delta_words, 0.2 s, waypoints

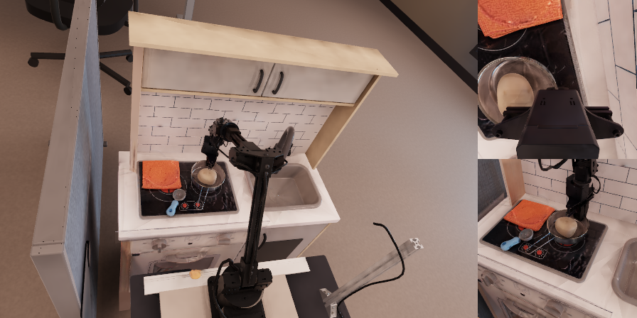R 111 721 630, -1 100 2, 4 -2 100, 6. Camera 764, 20 72 66, 96 -27 0

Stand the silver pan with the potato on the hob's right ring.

R right 3 down 19 near 3 tipnear 1 open 16
